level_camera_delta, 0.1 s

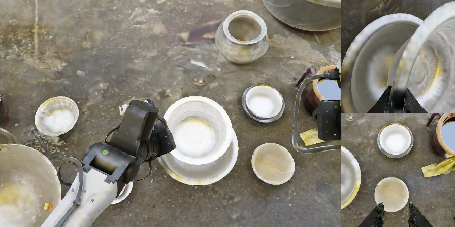R 297 518 232, -2 87 49, 100 1 4, 26. L -7 677 246, 44 77 46, 81 -56 18, 11. Camera 825, 0 91 42, 100 0 0

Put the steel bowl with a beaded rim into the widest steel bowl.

R500500500500500500501 L507490498510499498489
